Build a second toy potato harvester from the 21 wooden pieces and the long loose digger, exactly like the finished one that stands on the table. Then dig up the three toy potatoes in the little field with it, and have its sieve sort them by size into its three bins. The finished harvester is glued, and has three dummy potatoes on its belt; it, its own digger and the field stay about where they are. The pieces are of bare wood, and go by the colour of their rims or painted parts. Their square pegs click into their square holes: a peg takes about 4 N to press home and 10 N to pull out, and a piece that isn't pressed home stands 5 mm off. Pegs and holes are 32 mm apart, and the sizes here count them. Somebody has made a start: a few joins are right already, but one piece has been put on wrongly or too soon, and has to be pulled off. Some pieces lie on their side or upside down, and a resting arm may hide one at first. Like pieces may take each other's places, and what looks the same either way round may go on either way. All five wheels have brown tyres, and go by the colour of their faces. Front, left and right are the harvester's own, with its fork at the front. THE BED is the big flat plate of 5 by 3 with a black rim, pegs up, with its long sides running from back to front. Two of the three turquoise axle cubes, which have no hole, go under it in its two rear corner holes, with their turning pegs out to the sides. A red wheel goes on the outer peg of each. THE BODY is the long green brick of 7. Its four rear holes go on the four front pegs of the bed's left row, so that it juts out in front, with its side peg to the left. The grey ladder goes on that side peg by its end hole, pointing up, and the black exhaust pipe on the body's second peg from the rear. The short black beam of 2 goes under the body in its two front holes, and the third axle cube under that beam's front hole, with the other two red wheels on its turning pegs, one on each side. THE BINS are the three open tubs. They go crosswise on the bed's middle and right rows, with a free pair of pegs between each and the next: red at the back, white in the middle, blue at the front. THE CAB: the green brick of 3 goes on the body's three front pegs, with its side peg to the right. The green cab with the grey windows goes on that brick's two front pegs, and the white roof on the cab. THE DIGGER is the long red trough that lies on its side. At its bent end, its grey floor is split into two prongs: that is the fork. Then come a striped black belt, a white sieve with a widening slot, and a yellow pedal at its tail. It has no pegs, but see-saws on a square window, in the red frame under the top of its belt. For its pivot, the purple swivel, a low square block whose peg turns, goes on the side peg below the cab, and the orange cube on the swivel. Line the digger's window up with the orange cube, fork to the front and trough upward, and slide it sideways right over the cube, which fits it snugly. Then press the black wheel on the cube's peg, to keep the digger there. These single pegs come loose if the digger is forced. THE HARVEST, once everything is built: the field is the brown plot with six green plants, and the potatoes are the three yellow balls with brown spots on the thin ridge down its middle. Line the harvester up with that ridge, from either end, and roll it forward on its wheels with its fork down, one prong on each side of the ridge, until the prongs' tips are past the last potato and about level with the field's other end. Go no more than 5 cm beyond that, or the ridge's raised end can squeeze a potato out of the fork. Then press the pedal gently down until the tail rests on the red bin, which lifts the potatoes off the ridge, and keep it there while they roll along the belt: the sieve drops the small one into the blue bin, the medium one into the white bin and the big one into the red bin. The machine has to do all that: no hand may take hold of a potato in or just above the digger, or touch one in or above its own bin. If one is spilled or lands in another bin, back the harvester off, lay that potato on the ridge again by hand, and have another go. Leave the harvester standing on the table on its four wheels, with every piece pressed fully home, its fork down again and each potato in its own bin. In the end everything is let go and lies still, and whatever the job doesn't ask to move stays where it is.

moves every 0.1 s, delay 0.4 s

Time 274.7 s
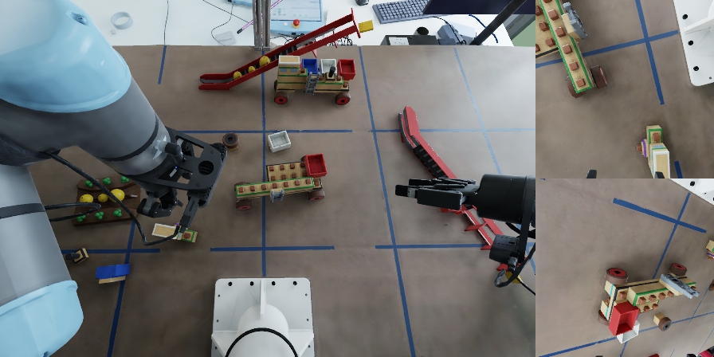C571 R570613284436569534423445467072 L453607280495600498467497406052

L393518469500520498500
L395526470500520499500
L397532470500519499500
L400541471500519499500
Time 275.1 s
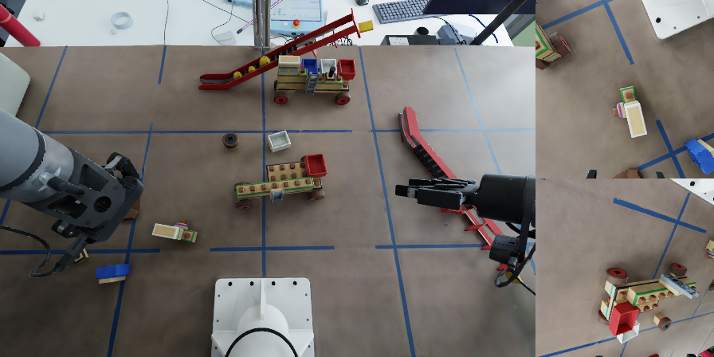C571 R570613284436569534423445467072 L426609272496600499451497413052

L403549472500518499500
L408561473500517499500
L412569475500516499500
L420575477500515499500
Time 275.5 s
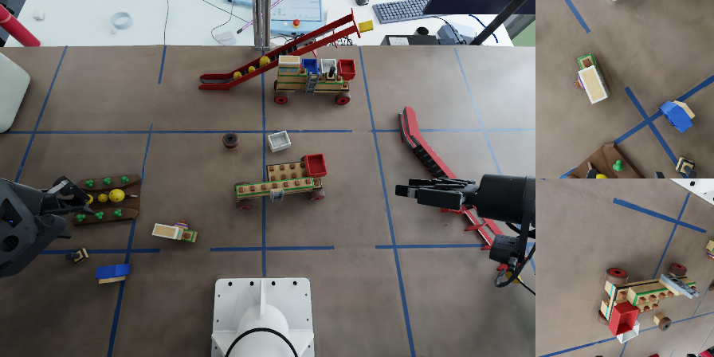C571 R570613284436569534423445467072 L402615265498600499438498422052

L427579479500514499500
L439576483500512499500
L450572486500510500500
L463560489500507500500
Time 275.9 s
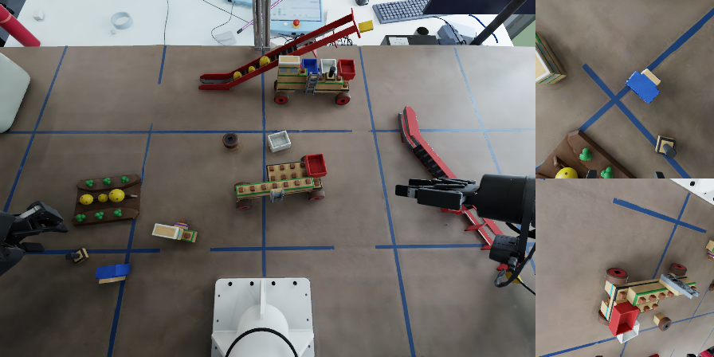C571 R570613284436569534423445467072 L381630259499600500427499431052

L473550492500505500500
L482538495500504500500
L488530497
L492520498
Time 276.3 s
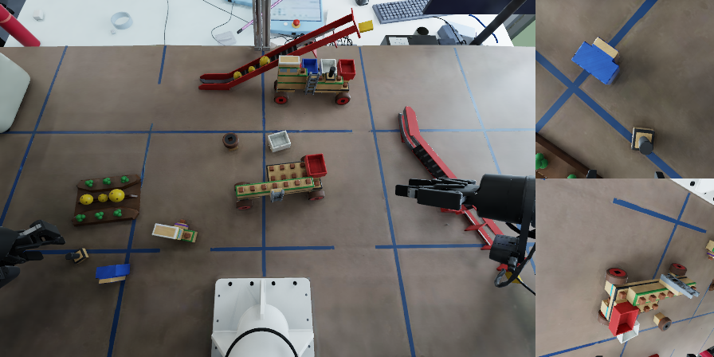C571 R570613284436569534423445467072 L368648255500600500421500439052

L495513499
L497508499
L498504500
L498503500
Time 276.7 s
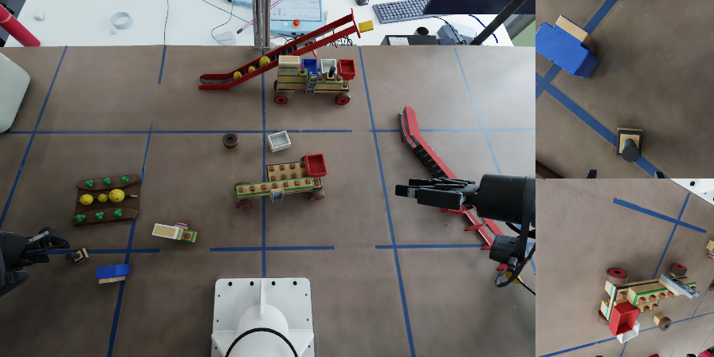C571 R570613284436569534423445467072 L364656254500600500419500441052

L498502500
L498502500
hold
hold
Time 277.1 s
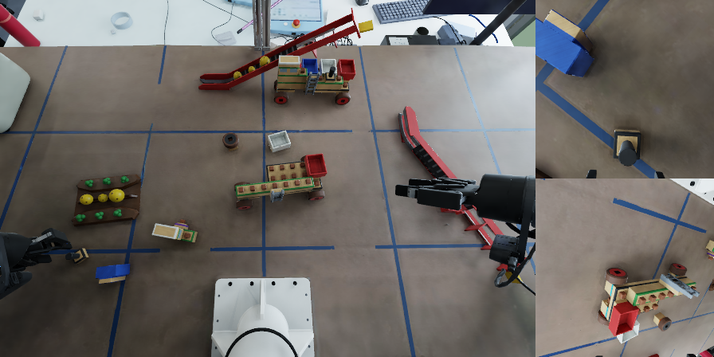C571 R570613284436569534423445467072 L364658254500600500419500441052

hold
hold
hold
L503509497
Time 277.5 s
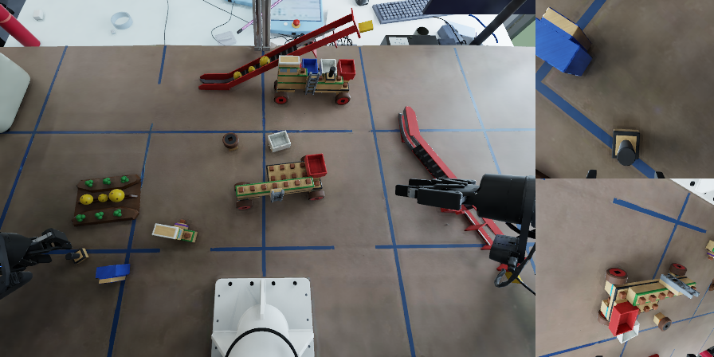C571 R570613284436569534423445467072 L363658254500600500419500441052

L505518494
L506528492
L506534492
L504537494
L503538496
L502531498
L501525499
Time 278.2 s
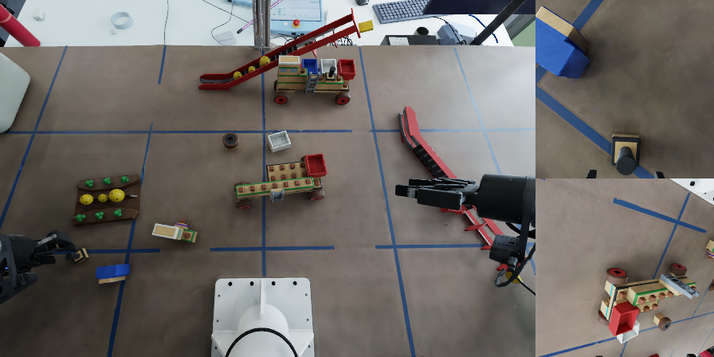C571 R570613284436569534423445467072 L364663253500600500419500442052

L501516499
L500509499
L500505500500501500460
L500502500500501500460
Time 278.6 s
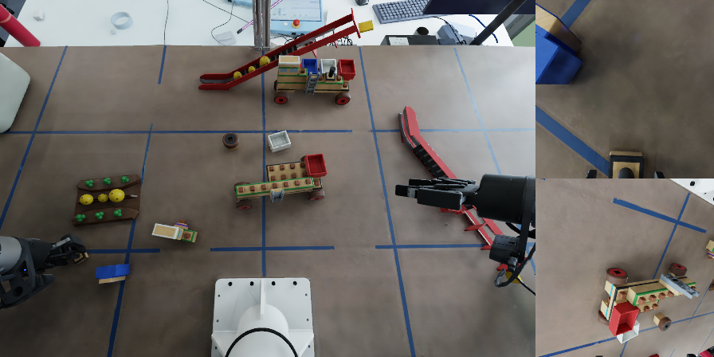C571 R570613284436569534423445467072 L365671252500600500419500442052

L500501500500501500460
hold
L500500500500500500460
L500500500500500500470
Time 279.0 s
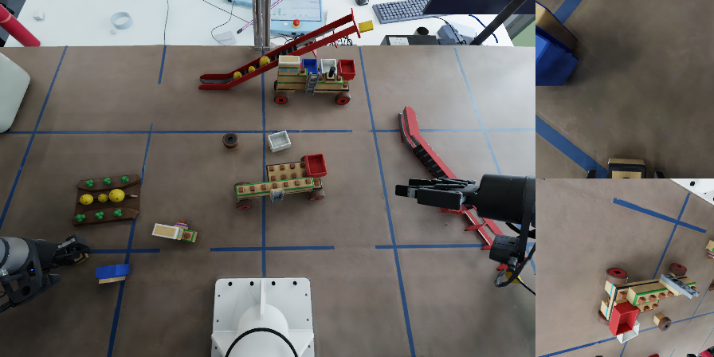C571 R570613284436569534423445467072 L365674251500600500419500442052

L500500500500500500470
L500500500500500500470
hold
hold
